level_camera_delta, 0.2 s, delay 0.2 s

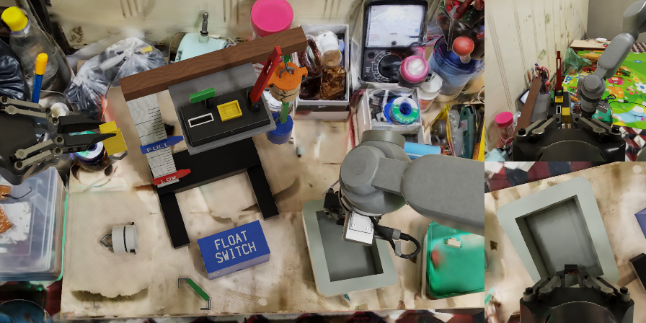R 176 1098 316, 0 100 9, -98 -2 19, 19. L -154 672 295, 86 42 29, 32 0 -95, 12. Camera 1148, 0 93 36, 100 0 0

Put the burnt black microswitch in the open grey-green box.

R500512497500500500481 L500500500500500500488
